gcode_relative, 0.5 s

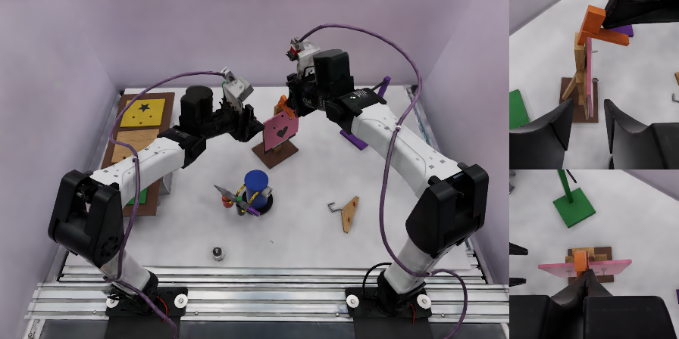R 449 -68 257, 73 50 -48, 56 -83 -1, 0. L 412 20 223, 56 -79 -24, -80 -59 8, 35. Camera -133 7 827, 54 2 -84, 1 -100 -3

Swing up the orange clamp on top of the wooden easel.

T1 G91 G1 X1.7 Y-1.2 Z15.3 A-0.7 B0.6 C0.1 S0.0
T2 G91 G1 X0.0 Y0.0 Z0.0 A0.0 B0.0 C0.0 S33.7
